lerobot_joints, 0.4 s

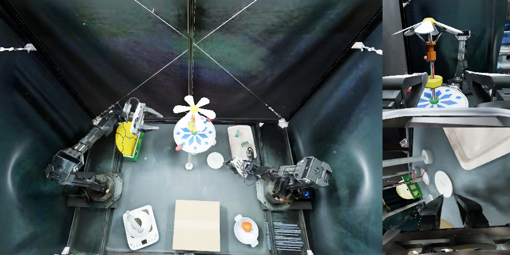R joints -30 -8 76 2 -27 91, 141 -207 43, 38 65 -66, -36 -55 -75, 25. L joints 68 -8 27 -100 80 112, 240 141 374, -18 -98 11, -98 18 -3, 54. Camera -204 -2 1250, 43 0 -90, 1 -100 1
{"right_j1.pos": -29.8, "right_j2.pos": -8.0, "right_j3.pos": 75.5, "right_j4.pos": 1.8, "right_j5.pos": -27.3, "right_j6.pos": 91.4, "right_grip.pos": 38, "left_j1.pos": 67.9, "left_j2.pos": -8.0, "left_j3.pos": 26.7, "left_j4.pos": -100.5, "left_j5.pos": 80.2, "left_j6.pos": 112.3, "left_grip.pos": 81}

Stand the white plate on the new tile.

{"right_j1.pos": -29.7, "right_j2.pos": -7.3, "right_j3.pos": 76.3, "right_j4.pos": 1.9, "right_j5.pos": -28.0, "right_j6.pos": 89.9, "right_grip.pos": 39, "left_j1.pos": 67.9, "left_j2.pos": -6.5, "left_j3.pos": 28.0, "left_j4.pos": -99.4, "left_j5.pos": 79.7, "left_j6.pos": 112.2, "left_grip.pos": 82}
